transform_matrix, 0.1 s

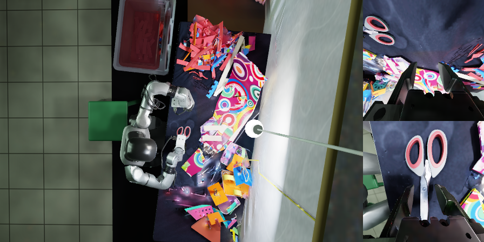R 213 28 23, 1 34 -94, 100 -6 -1, 42. L 237 260 115, 20 -5 -98, -6 100 -6, 44. Camera 258 211 2006, -3 -2 -100, 99 16 -3
right matrix: 0.058 0.998 0.008 0.213 0.940 -0.057 0.337 0.028 0.336 -0.012 -0.942 0.023; gripper: 0.042
left matrix: -0.977 -0.064 0.203 0.237 -0.075 0.996 -0.047 0.260 -0.199 -0.061 -0.978 0.115; gripper: 0.044

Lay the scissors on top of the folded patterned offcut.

right matrix: 0.057 0.998 0.009 0.213 0.940 -0.057 0.336 0.027 0.336 -0.010 -0.942 0.017; gripper: 0.040
left matrix: -0.977 -0.064 0.204 0.237 -0.075 0.996 -0.047 0.260 -0.201 -0.061 -0.978 0.116; gripper: 0.045
